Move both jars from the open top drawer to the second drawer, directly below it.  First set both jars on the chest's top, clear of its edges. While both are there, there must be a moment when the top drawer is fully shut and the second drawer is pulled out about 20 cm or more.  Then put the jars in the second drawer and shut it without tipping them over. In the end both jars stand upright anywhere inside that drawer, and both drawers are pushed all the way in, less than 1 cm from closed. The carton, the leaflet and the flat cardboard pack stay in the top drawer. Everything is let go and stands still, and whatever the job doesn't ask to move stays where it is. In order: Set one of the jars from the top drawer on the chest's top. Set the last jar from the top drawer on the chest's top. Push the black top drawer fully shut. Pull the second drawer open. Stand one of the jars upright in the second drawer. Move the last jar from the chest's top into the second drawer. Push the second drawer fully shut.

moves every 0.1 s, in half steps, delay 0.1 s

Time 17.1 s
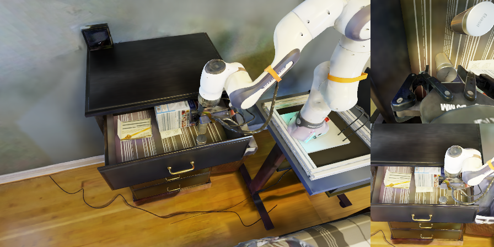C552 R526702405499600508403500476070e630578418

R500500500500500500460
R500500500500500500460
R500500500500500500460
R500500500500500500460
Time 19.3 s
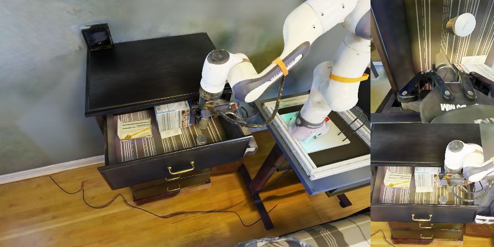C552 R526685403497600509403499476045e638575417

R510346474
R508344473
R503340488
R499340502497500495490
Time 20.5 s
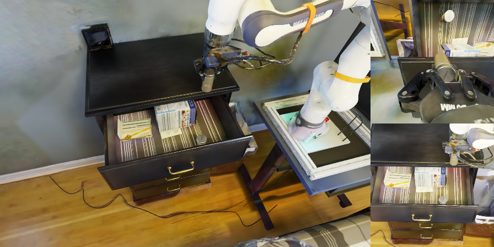C552 R526642419497599510403499476045e649572418

R469504570495500495490
R467506572
R464508581
R466506567
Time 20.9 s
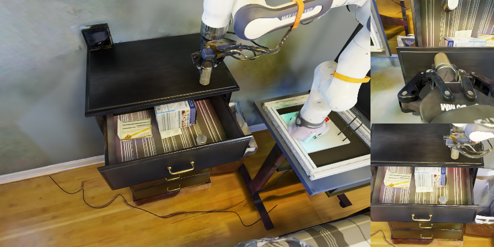C552 R525643430498600509403500476045e647573420

R466518561
R467528549
R467532543
R466532538
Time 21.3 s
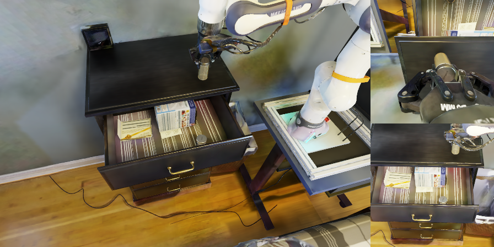C552 R523646438499600509403502477045e644573422

R470530533
R471524527
R475520522
R476516518
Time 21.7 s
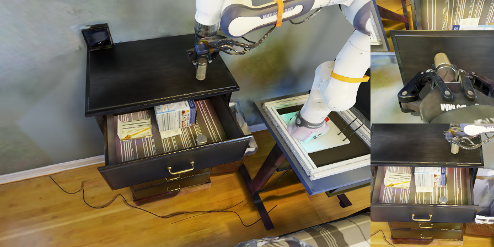C552 R522649443500600509403502476045e641574423

R480516513
R481520509
R482518505
R484520506
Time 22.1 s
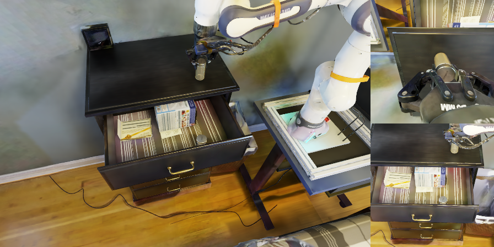C552 R521651444500600509403502476045e640574423

R484520504
R484516504
R486514504
R486510504
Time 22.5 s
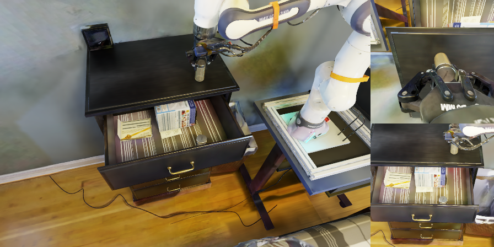C552 R521653444500600509403502476045e640574423

R486508504
R486508504
R486508506
R486508504
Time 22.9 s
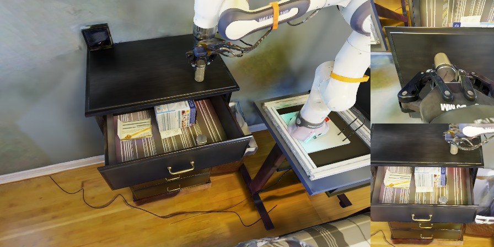C552 R520653444499600509403502476045e640574423

R489506501
R492504498
R495504496
R495504496
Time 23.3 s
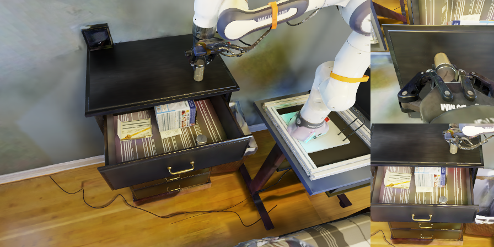C552 R520653445499600508403501476045e640574423

R495504496
R495504496
R497504497
R499504498
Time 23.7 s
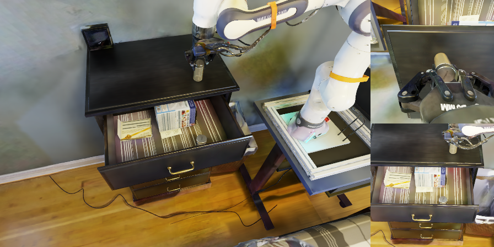C552 R519653445498600508403500476045e639574423

R502504499
R502504499
R502504499
R502504499
R502504499
R502504499
R502504499
R502504499
R502504501500500500529
R502504501500500500529
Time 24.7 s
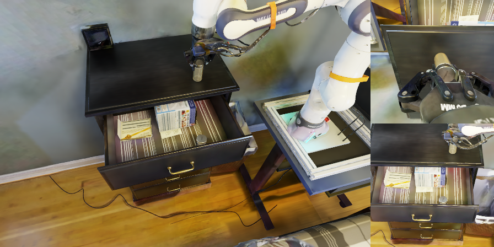C552 R519653445498600508403500476045e639575423

R502502501500500500529
R504496501502500501521
R507460481501500502512
R513430460
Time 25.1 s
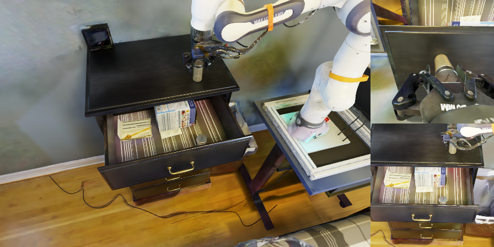C552 R518656444500600507403502476072e638575423

R521416435501500502514
R530412417500502500514
R530450411501504498511
R527492412
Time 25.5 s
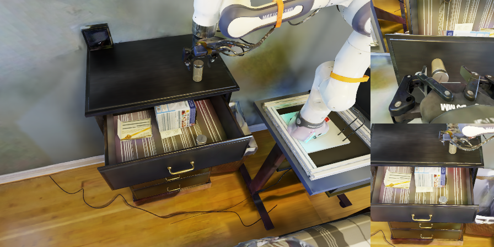C552 R519647436498600507404499474087e640574422

R524524422499506498500
R523548427497506495500
R517556432499506498500
R511560432498506501500
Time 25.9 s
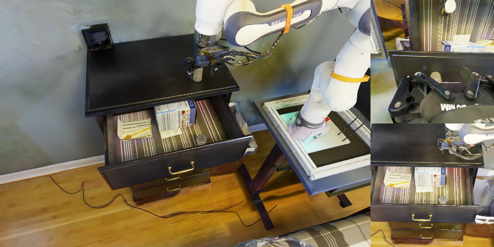C552 R521651422500600505404501474088e641574420

R508544450
R507544448
R508544444499504502500
R507552433
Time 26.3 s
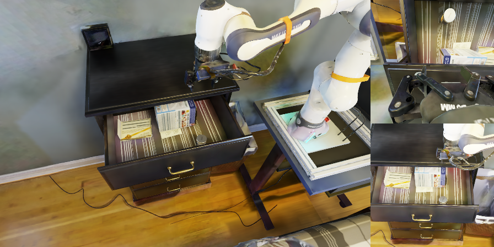C552 R522659414500600504403501474088e640574419

R505540445
R506542443498504501500
R504544441498506501500
R505550433498506501500
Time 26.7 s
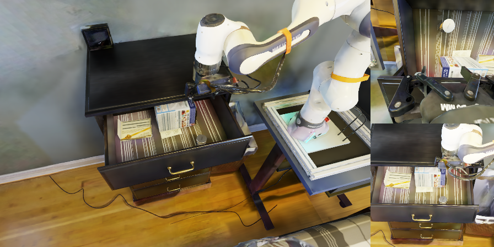C552 R522666405501600503404502473088e639575418

R503538445
R504540441
R503542438499504504500
R505544433
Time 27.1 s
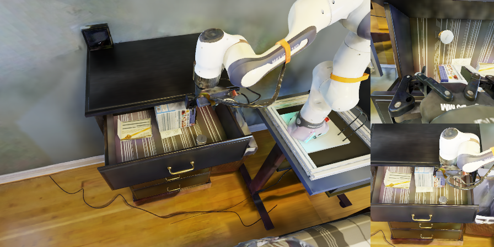C552 R522673396501600502403502474088e636575417

R505536445499504502500
R504532449
R501526459499504502500
R500522463
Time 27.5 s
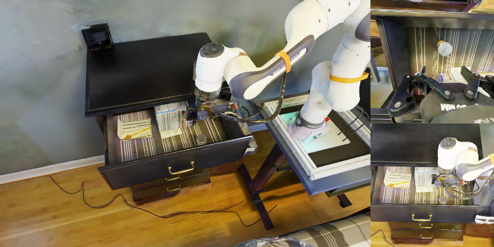C552 R523680387502600501404502474088e633577415

R501518467
R502514471
R503510476
R502506480
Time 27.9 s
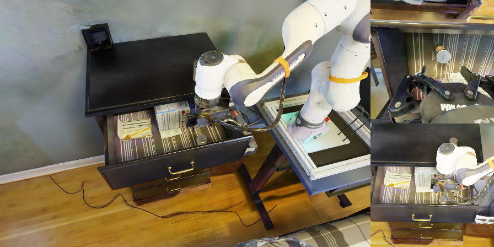C552 R523684382502600500404502474088e630577415

R501506482501504502500
R501506482
R501506482
R500504485
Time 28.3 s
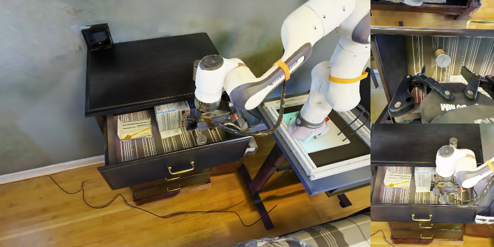C552 R523685380502600499403502474088e630578414

R501500490
R499496496
R499494498
R499492498
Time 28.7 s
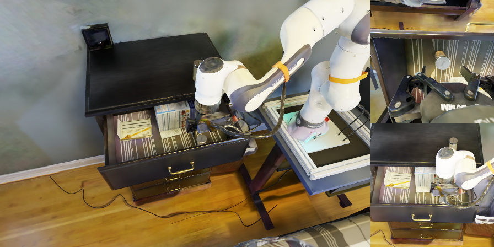C552 R523686379502600499403502474088e629578414

R499492498
R500494500
R501494502
R500494506
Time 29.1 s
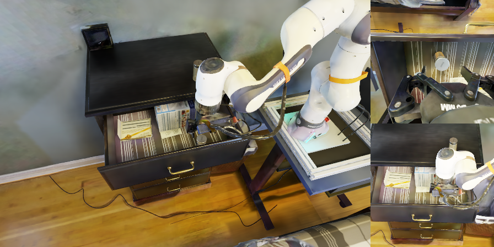C552 R523686377502600499403501475088e629578414

R500494508
R502494509
R502496507
R503498505
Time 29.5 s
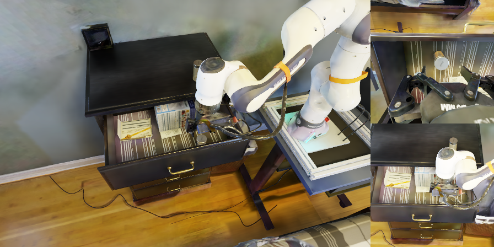C552 R523685378501600500403501476088e629578414

R503502503
R506502502
R506504502
R504502501
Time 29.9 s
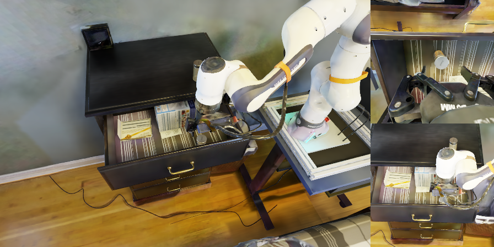C552 R523685378501600500403501475088e630578414

hold
hold
hold
R500526500
R498546499
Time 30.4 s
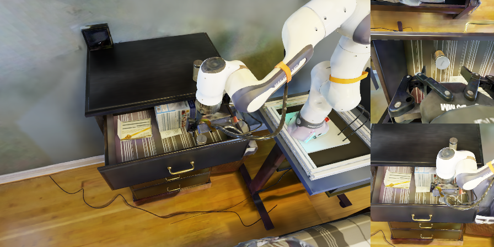C552 R523686378501600500403501475088e630578414

R496562499
R492552498
R489550495
R487544494
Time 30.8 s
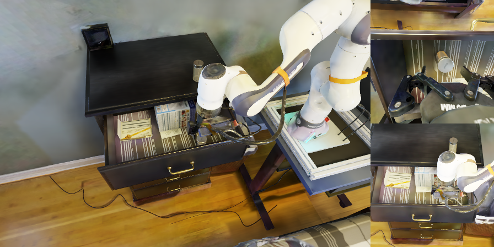C552 R524692379501600501403501475088e628578413

R487542494
R487538494
R487534494
R487532494
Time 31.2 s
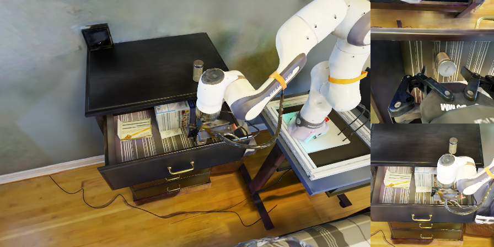C552 R524697379501600501403501475088e626579413

R487530496
R487530496
R487528494
R487522494
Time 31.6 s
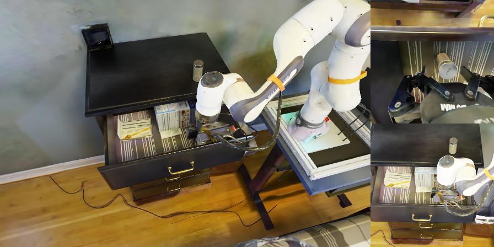C552 R524699379501600501403501475088e625580413

R489516495
R489512495
R489510495
R491510495
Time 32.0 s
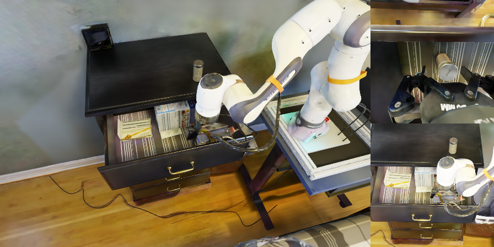C552 R524701379501600500403501475088e624581413

R491508495
R492504498
R492500498
R494496498
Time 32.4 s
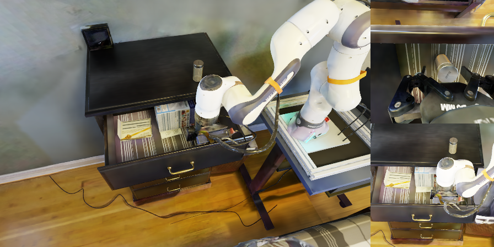C552 R523702379501600500403501475088e623581413

R496496499
hold
hold
hold
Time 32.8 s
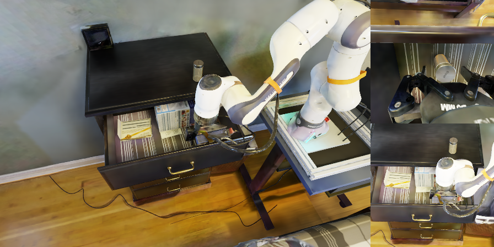C552 R522702378500600500403500476088e623581413

hold
R502500501498500499460
R502500501498500499460
R502500501498500499460
R502500501498500499460
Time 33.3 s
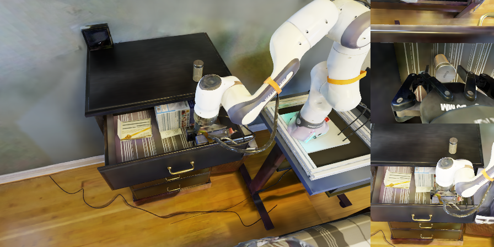C552 R522702378500600500403500476070e623581413

R502500499498500499460
R502500499498500499460
R502500499498500499460
R502500499498500499460
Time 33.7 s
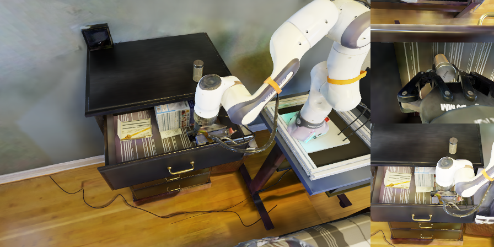C552 R522702379500600500403500476045e623581413

R502500499498500499460
hold
hold
hold
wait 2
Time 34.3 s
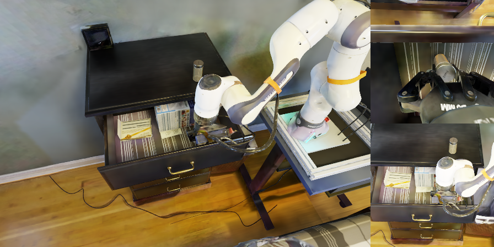C552 R522702378501600500403500476045e623581413

hold
hold
hold
R502500501
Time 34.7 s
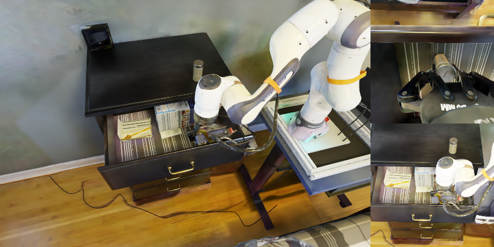C552 R522702378501600499403500476045e623581413

R502498501
R502460501
R502422501
R501384502
R501358504
R499346510
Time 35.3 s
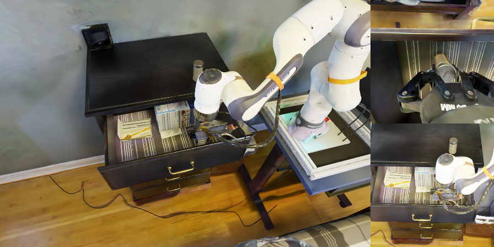C552 R522694378500600498403500476045e626580413

R497346518
R493346533
R486346548
R478350562
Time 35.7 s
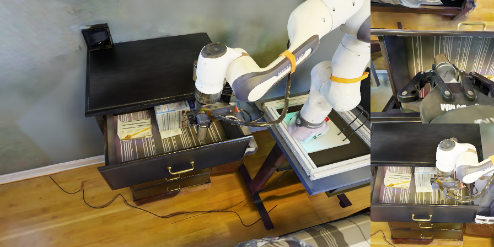C552 R521670381500600499403499475045e634576415

R472352569
R461368585
R452382596
R447414597
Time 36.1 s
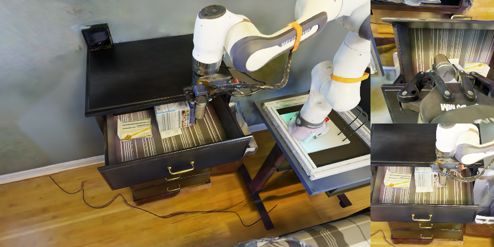C552 R517652391499600499403499475045e636576416

R444444592
R442468585
R454484560
R452494559
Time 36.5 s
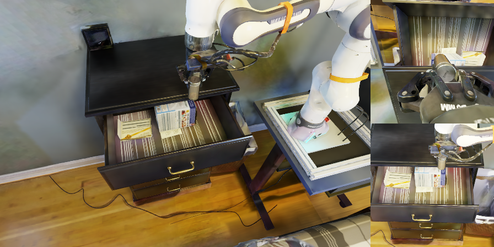C552 R510643407499600499403499475045e631577419

R453496563
R449496577
R457496565
R455498568
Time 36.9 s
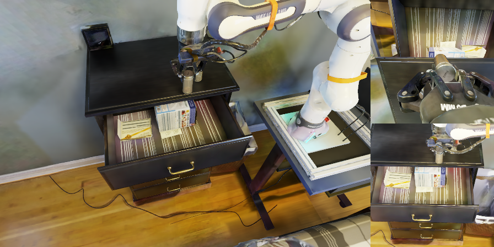C552 R505644417499600499403499475045e626579421

R453498570
R449500577
R457498563
R461512555
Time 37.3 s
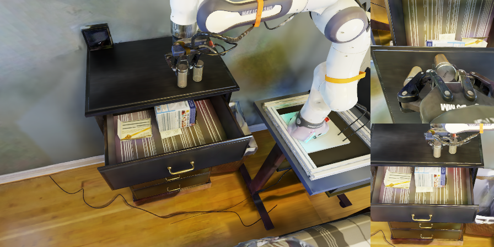C552 R499645427499600499403499475045e620582423

R468520547
R474524540
R477524537
R476518533
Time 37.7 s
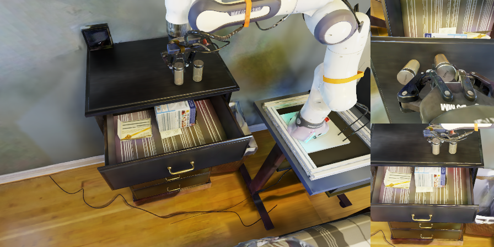C552 R497649433501600498403501475045e616585425

R475512528
R476508524
R478504519
R480506513
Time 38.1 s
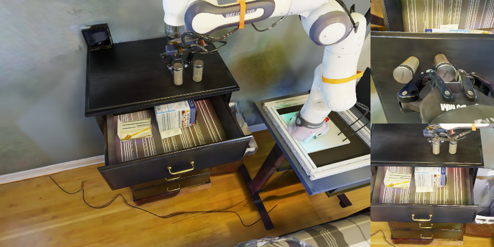C552 R496651436502600498403502475045e615586425

R481510509
R481512507
R483514508
R485510508
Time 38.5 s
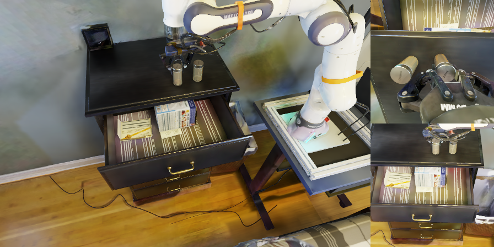C552 R495653437502600498403501475045e614586426

R488506507
R488506507
R488506507
R488506507
R490506505
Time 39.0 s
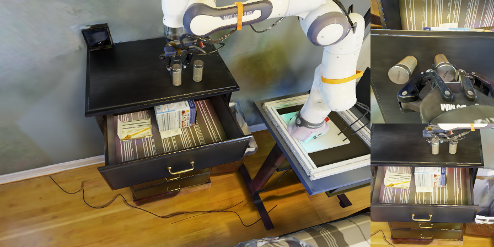C552 R494653437501600498403501475045e614587426

R493506504
R495506503
R498506501
R498506499
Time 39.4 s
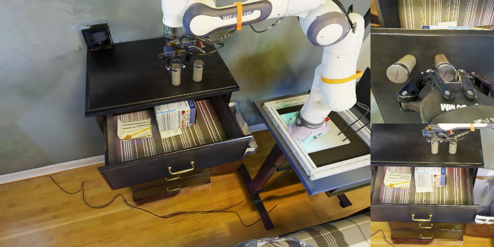C552 R494653438500600499403500475045e613587426

R498506499
R498506499
R498506499
R498504499
R498504499
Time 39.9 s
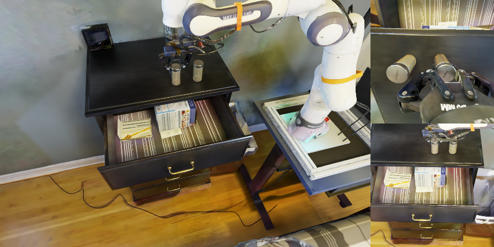C552 R494653438500600499403500475045e613587426

R498504499
R498504499
R500504500
R500504500502500499529
R500504500502500499529
R500504500502500499529
R499496502502500501521
